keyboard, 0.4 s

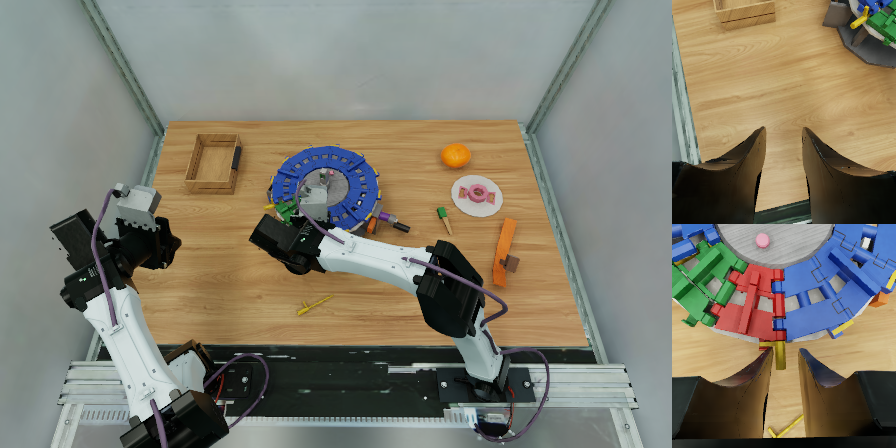R -58 818 442, 13 61 78, 99 -5 -13, 24. L -354 716 383, 21 55 81, 97 0 -25, 33. Camera 941, -2 86 50, 100 2 0

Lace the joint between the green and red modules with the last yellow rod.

R> d4 r45 s6 k3 q4 l1 L> d17 f13 s7 k1 e3 j1
